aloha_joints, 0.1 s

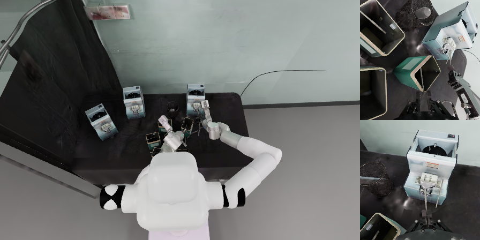R joints 73 53 -99 -98 95 10 -34, 564 -177 127, 76 20 -61, 25 -97 0, 2. L joints -15 -7 41 -104 -79 8 77, 441 -75 158, 62 -29 -73, 46 -62 63, 13. Camera -128 -20 1319, 48 -2 -88, -1 -100 1
[-0.263, -0.116, 0.711, -1.823, -1.383, 0.133, 1.343, 0.19, 1.268, 0.918, -1.723, -1.714, 1.656, 0.171, -0.594, 0.03]

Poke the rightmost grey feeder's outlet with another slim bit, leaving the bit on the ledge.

[-0.276, -0.150, 0.720, -1.792, -1.369, 0.080, 1.375, 0.20, 1.250, 0.904, -1.723, -1.694, 1.655, 0.140, -0.608, 0.00]
